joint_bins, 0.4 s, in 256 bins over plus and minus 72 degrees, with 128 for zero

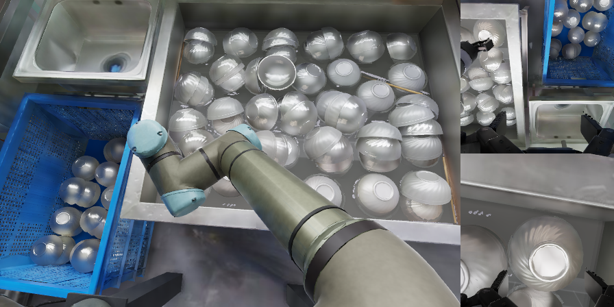R joints 127 -56 99 -134 -91 28, 421 148 150, 0 0 -100, -17 98 0, 87. L joints 73 -126 112 -104 -82 -14, 376 395 588, 48 1 -88, 0 100 1, 88. Camera 246 -47 901, 32 7 -94, 7 -100 -5

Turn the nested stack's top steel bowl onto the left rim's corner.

128 129 128 127 128 128 254 128 128 128 128 128 128 255
